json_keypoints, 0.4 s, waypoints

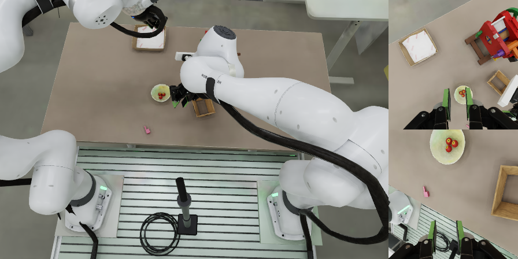R 284 45 145, -19 39 -90, 28 -86 -43, 33. L 470 128 332, 33 -20 -92, -41 -91 5, 28. Camera -204 -17 1076, 38 0 -92, 4 -100 1
{"right": {"points": [306.3, -1.2, 253.8, 276.5, 68.0, 156.7, 291.3, 22.2, 134.0]}, "left": {"points": [429.6, 152.3, 442.3, 459.9, 106.4, 333.1, 479.3, 149.9, 330.6]}}

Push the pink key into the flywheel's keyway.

{"right": {"points": [220.6, 169.5, 184.2, 206.9, 194.2, 64.6, 229.6, 146.2, 63.9]}, "left": {"points": [429.5, 152.2, 442.4, 460.0, 106.7, 333.0, 479.0, 149.5, 330.6]}}
